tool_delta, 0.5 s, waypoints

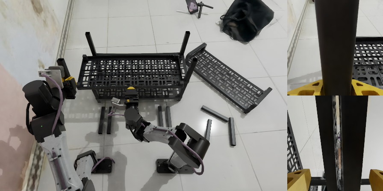R -54 708 441, -6 0 100, 3 -100 0, 59. L -306 538 397, 1 30 96, 100 -2 0, 22. Camera 940, 1 86 51, 100 -2 0

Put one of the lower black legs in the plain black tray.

R461515448499502523501 L516509575500469498496
